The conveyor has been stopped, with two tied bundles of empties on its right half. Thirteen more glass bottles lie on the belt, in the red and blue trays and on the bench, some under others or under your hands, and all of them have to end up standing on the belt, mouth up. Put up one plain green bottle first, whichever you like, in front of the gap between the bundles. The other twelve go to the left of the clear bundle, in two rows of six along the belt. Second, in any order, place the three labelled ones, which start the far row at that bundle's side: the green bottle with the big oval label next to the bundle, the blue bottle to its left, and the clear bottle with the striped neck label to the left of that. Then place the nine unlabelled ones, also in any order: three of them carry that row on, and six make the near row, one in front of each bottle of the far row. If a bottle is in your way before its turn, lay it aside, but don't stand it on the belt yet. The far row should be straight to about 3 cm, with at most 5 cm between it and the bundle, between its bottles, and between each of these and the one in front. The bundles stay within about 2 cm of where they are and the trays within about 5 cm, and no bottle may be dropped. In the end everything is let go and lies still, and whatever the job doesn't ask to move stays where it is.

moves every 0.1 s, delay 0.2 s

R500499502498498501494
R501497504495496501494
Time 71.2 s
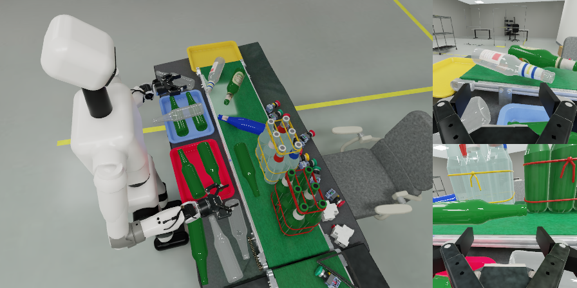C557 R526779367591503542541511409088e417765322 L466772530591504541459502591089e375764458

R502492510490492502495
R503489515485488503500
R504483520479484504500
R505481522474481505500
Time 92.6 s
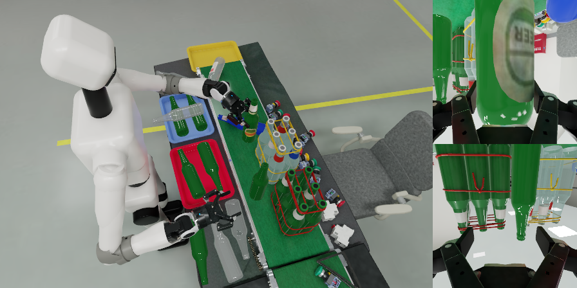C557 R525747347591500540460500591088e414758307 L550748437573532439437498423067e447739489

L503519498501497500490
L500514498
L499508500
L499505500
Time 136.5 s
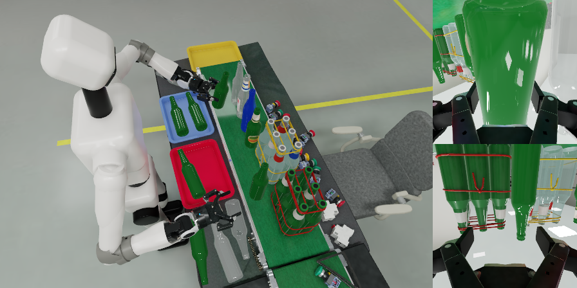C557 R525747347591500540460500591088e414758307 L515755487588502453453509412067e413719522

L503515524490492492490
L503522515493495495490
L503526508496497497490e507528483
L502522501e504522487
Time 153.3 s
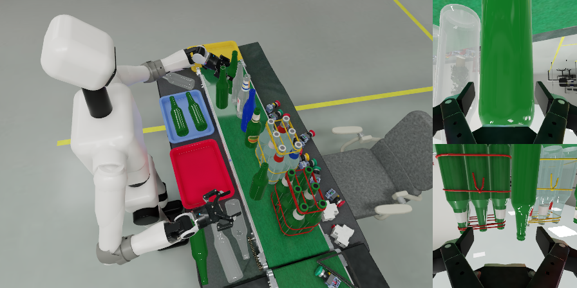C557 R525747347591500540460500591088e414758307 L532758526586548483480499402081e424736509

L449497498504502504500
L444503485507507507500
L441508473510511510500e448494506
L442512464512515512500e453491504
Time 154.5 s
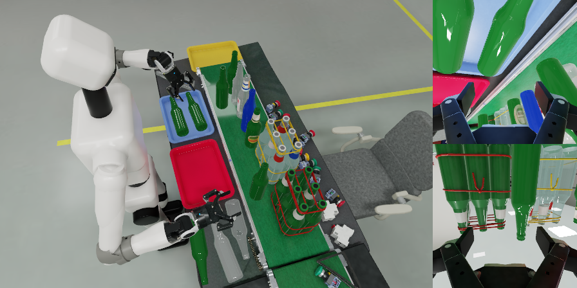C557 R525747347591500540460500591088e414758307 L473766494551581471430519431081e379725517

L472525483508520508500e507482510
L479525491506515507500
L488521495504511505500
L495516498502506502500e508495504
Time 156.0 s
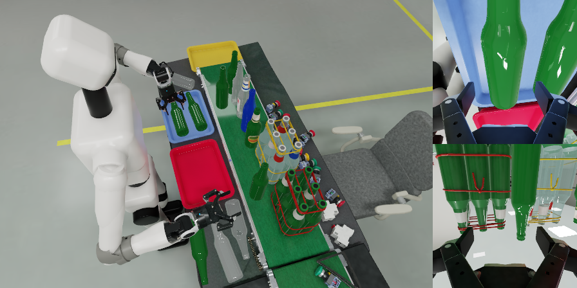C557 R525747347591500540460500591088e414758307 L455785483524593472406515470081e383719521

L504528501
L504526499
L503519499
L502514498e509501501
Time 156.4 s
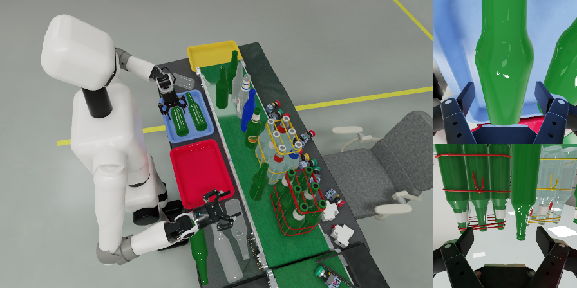C557 R525747347591500540460500591088e414758307 L456796483524593472406515470081e385724520

L501507499500500501460e508496504
L500502502501501501460
L501499500500500500460
L500500500500500500460
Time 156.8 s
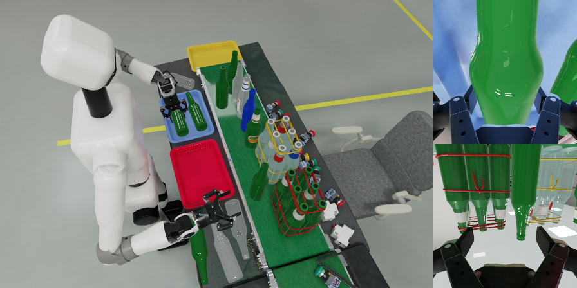C557 R525747347591500540460500591088e414758307 L457801483523593472406514470069e387726519

L500500500500500500460
L500500500500500500460
hold
hold
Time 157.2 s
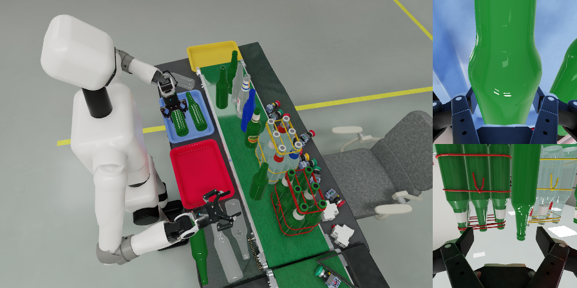C557 R525747347591500540460500591088e414758307 L457801483523593472406514470067e387726519

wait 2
L499494500
L499488501
L505477498502500497490
L511470495504500494490e503482508
L525466493506500485490e502487506
L537466496509500478490
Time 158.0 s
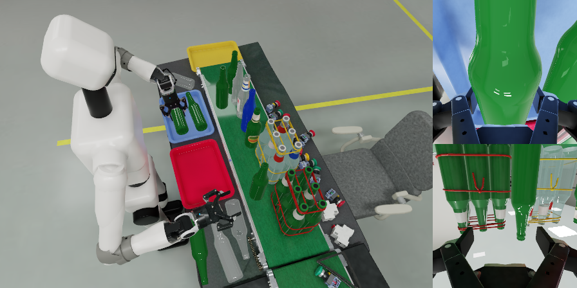C557 R525747347591500540460500591088e414758307 L457795482525593474406517470067e386723520

L546465505509502470490
L550466514510505465490
L545471527512509464490
L541477534512511465490
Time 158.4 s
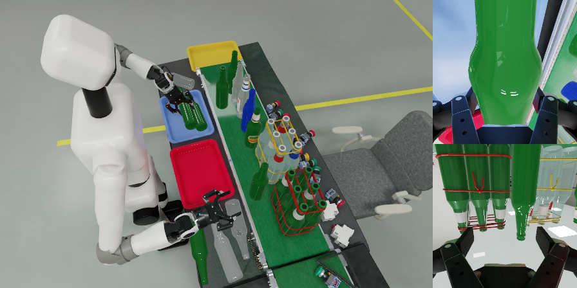C557 R525747347591500540460500591088e414758307 L471782482552584483415547474067e386720521

L532483544516515470490
L527484547520518473490
L522483552525520479490
L520480553528521482490
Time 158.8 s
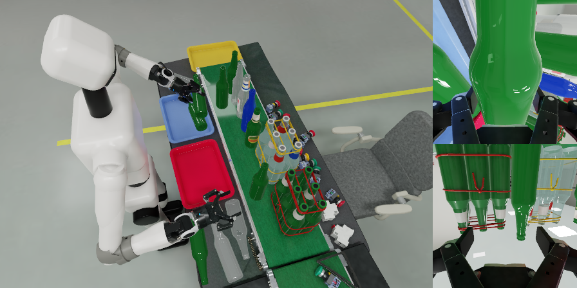C557 R525747347591500540460500591088e414758307 L490771497586548481452588505067e384720521

L522476556532519486490e519503502
L523474556535515490490e523504502
L528471552534510491490
L531472548533506491490
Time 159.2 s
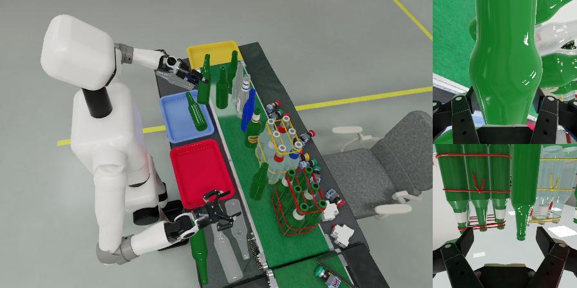C557 R525747347591500540460500591088e414758307 L497765518588539472480582554067e390720522

L530479538529503492490
L528483532525501494490
L524487524519500495490
L521488518515500495490
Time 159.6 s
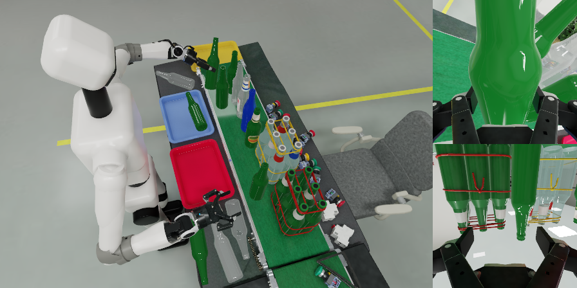C557 R525747347591500540460500591088e414758307 L507759535589542482492553584067e399721522

L515493511510500496490
L510494506506500497490
L505495502503500498490
L503495500
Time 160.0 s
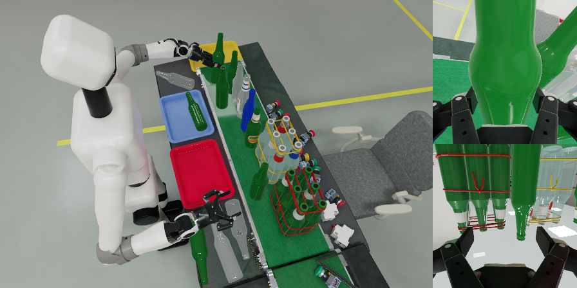C557 R525747347591500540460500591088e414758307 L514756544591541492494532595067e407722522

L502496500
L502497500
L502497500
L501498500
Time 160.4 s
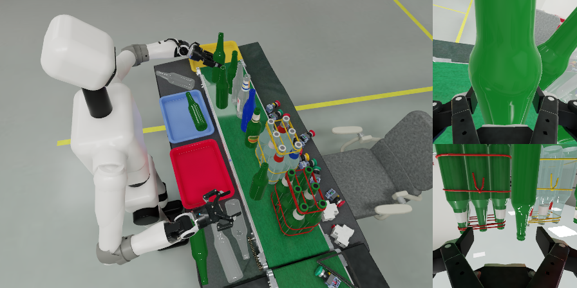C557 R525747347591500540460500591088e414758307 L515756544591540492495530595067e407722522

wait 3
L503499503502500500490
L506499506505499500490
L513498511510499498490
L518499515515499497490
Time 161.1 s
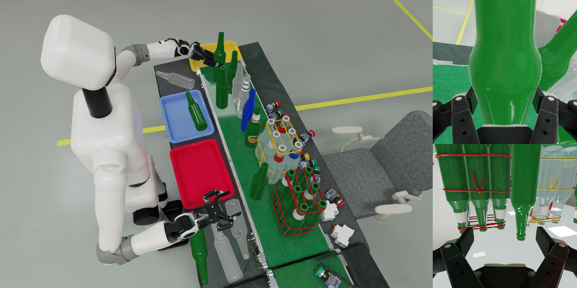C557 R525747347591500540460500591088e414758307 L516755545592540493495529596067e408722522

L522504513516499497490
L524509510515498497490
L519516504510499498490
L513520500505499498490
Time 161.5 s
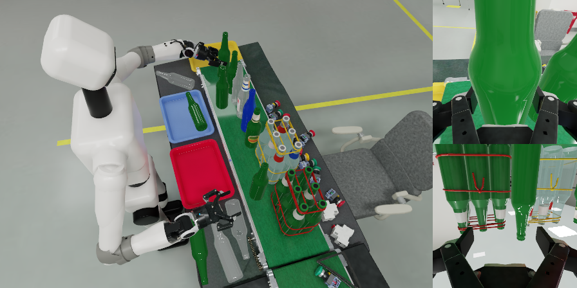C557 R525747347591500540460500591088e414758307 L523756551593536503494507600067e416724519

L506518499
L502513498
L500505500
L499504500
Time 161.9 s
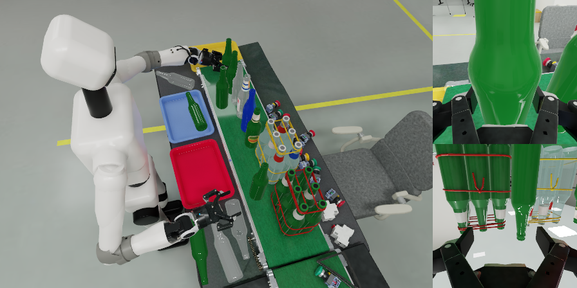C557 R525747347591500540460500591088e414758307 L528763551594534507492500600067e422727516

L499504499
L499504499
L499504499
L499504499
L499504499
L499503500
L499503500
L499503500
L499503500500500501514
L499503500500500501514
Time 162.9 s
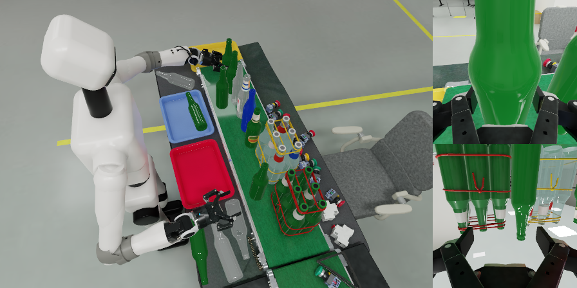C557 R525747347591500540460500591088e414758307 L528763551594533507492500600067e422727516

L499503499500500501513
hold
hold
L500498501
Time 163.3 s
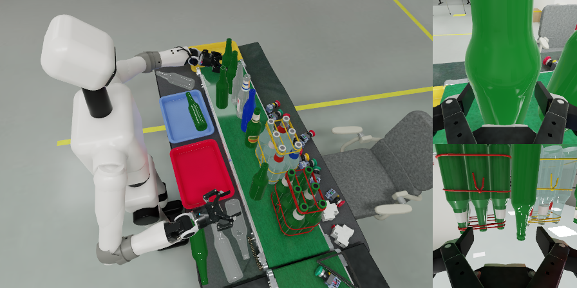C557 R525747347591500540460500591088e414758307 L528764551594534507493500600080e422728516

L500498501
L495498501
L489498500
L475497499
L464494497
L458496493496497502509
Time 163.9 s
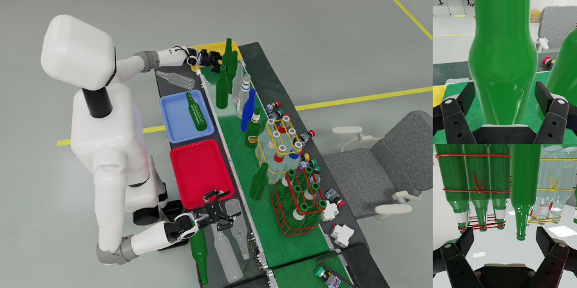C557 R525747347591500540460500591088e414758307 L526763551594534507492500600080e420728517

L458498487491494501509
L463505476483488501506
L467510469476483502500
L473512461471482503500e469507493
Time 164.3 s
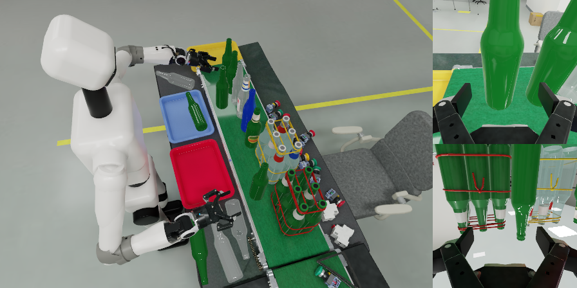C557 R525747347591500540460500591088e414758307 L510760547593534511484511598088e400724521

L477511461470481504500e476516489
L479511458468480505500
L480510458468481506500
L482507461471483507500
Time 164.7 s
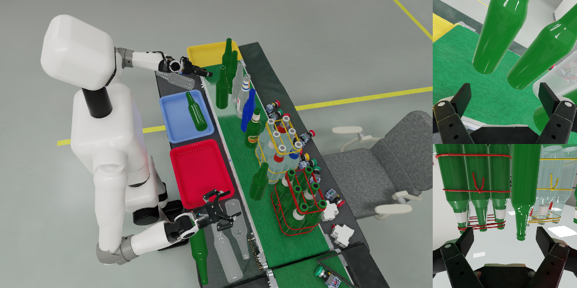C557 R525747347591500540460500591088e414758307 L499764533586546521456547577088e388726519

L483505464474485507500
L487502470479489506500
L489502475482491506500
L492500481486493505500
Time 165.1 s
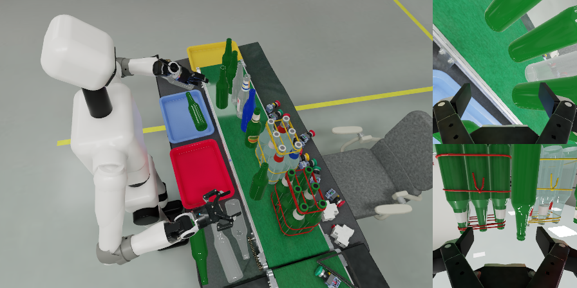C557 R525747347591500540460500591088e414758307 L491768518575564519435564540088e386734514

L494499484488494504500
L491501484488494506500
L490502482487494507500e505479514
L489502480486494509500e506481512
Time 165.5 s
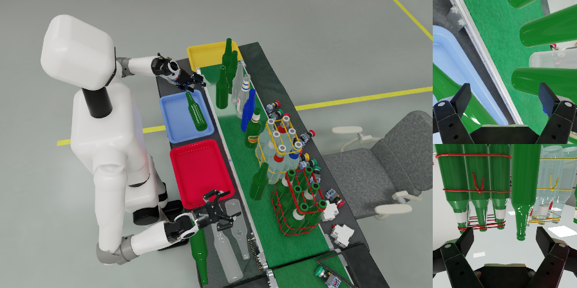C557 R525747347591500540460500591088e414758307 L487768510568572512427566520088e387734514

L488503479485494510500
L487505476482493511500
L486508474479491513500e507493505
L488514477480491513500e508490506
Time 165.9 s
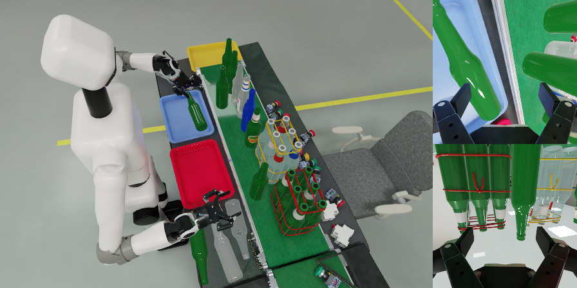C557 R525747347591500540460500591088e414758307 L481770500555583499417555495088e389728518

L489519481483492513500
L494523487488494510500
L500525492492496507500e509502500
L502519495495498504500e508496503
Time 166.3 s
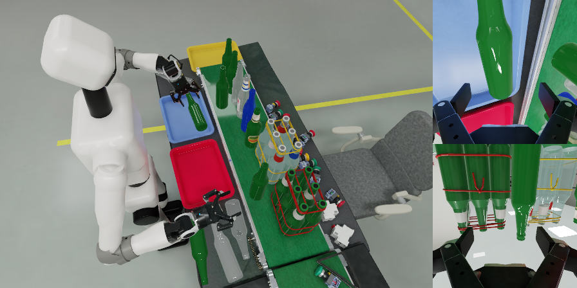C557 R525747347591500540460500591088e414758307 L476776492541589482410536474088e391726520

L502512500
L502505501
L501502499e502497502
Le501496502
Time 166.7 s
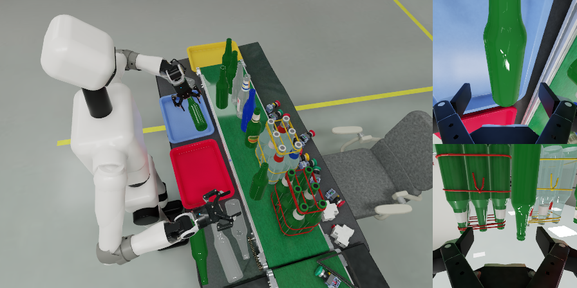C557 R525747347591500540460500591088e414758307 L476784490536590477409528468088e394727520

hold
hold
hold
L502506501
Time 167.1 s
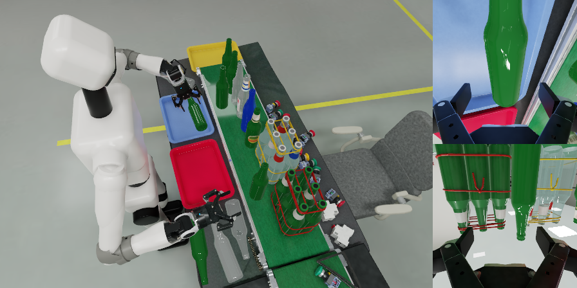C557 R525747347591500540460500591088e414758307 L476784490536590477409528468088e395727520

L503512502
L505522500
L507528501e511504498
L507528499e513501500
L507525504
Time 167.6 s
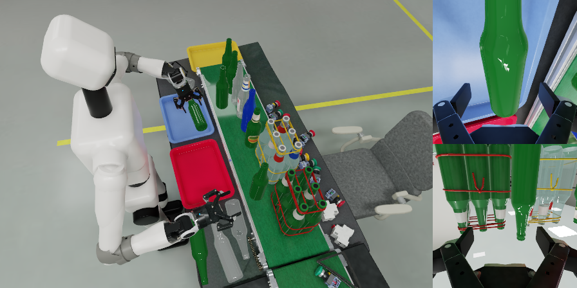C557 R525747347591500540460500591088e414758307 L478789491536590478410529468088e395729518

L506519501
L504514499
L502507499499500500460e505497502
L501502498499500500460e504495503
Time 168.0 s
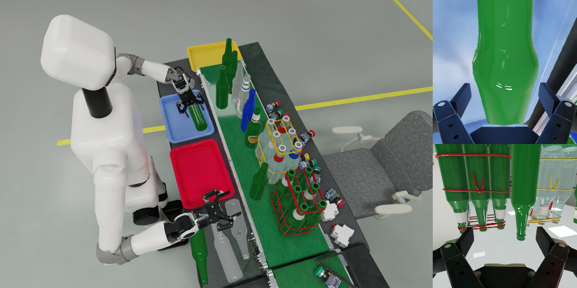C557 R525747347591500540460500591088e414758307 L481800492536590477410528468088e400731517

L500499501500500500460
L499500500500500500460
L499500500500500500460
L500500500500500500460
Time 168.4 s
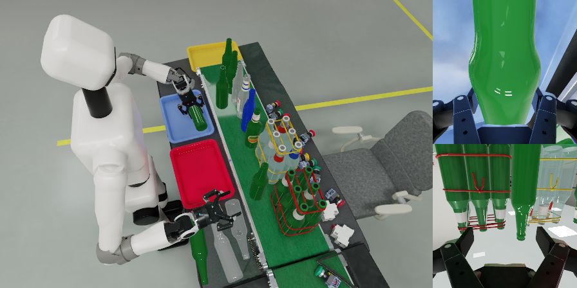C557 R525747347591500540460500591088e414758307 L481801491536590477410528468065e401731518

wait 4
L499494500
L499489500
L504476502500501496490
L508466503501501491490e493477511
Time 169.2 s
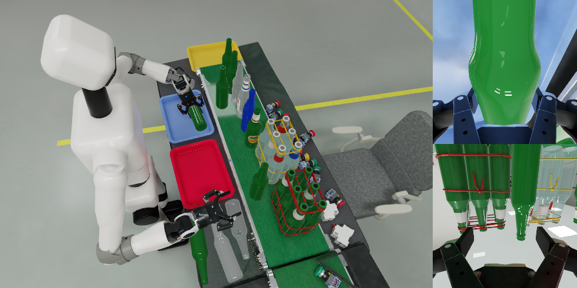C557 R525747347591500540460500591088e414758307 L481800491536590477409528468065e401730518

L516463507504504479490e485476511
L521466510506507471490
L521473513508510468490
L521477516510513467490
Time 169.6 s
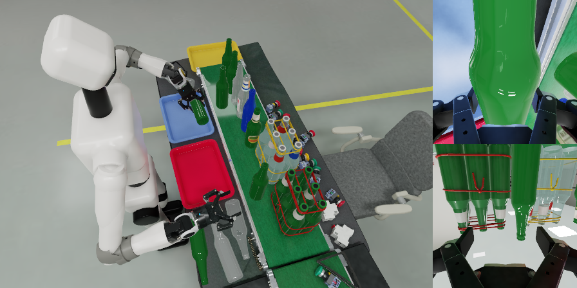C557 R525747347591500540460500591088e414758307 L486787493554581477416548473065e396723522

L516479519513516469490
L513479521516517470490
L510478524520518473490
L508477524523518476490
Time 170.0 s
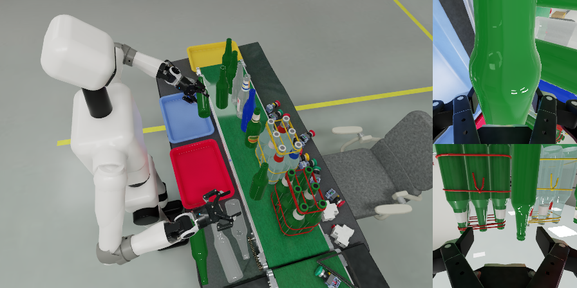C557 R525747347591500540460500591088e414758307 L494776499581552473446584499065e391720522

L508474525525518478490
L509472526527518480490e506503500
L510473524527514483490e507502500
L511475520524511485490
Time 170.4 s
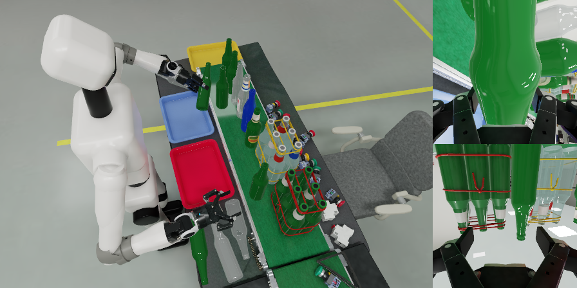C557 R525747347591500540460500591088e414758307 L496768508586534462482590540065e392720522

L509480515520509490490
L509483513516506492490
L506487509511503494490
L505490507507501496490
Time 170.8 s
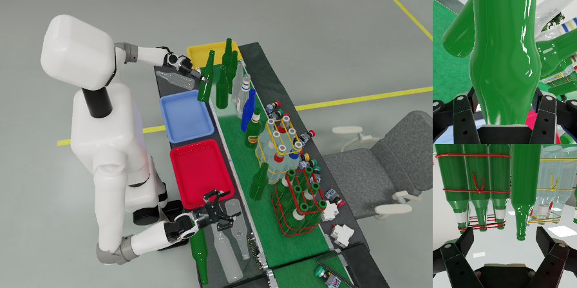C557 R525747347591500540460500591088e414758307 L499761515585533459505573568065e394720523

L504493503503501497490
L503493502
L502495501
L502496501
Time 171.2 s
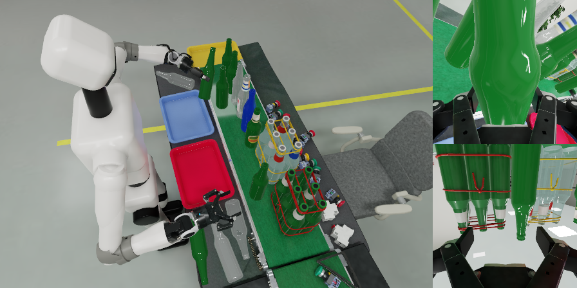C557 R525747347591500540460500591088e414758307 L500759517585533459510566574065e395719523

L502496501
L502496501
L502497500
L501498500
hold
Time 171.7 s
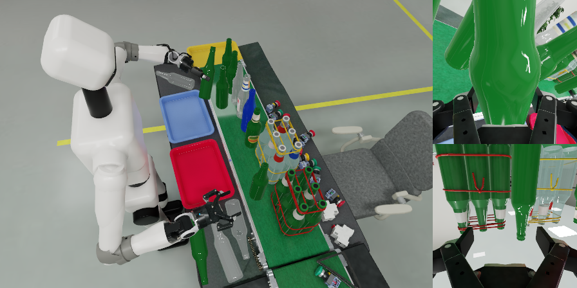C557 R525747347591500540460500591088e414758307 L500759517585532459510566574065e395719523

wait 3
L501498501503501499490
L502497503507501499490
L506493507514502496490
L508491510520503495490
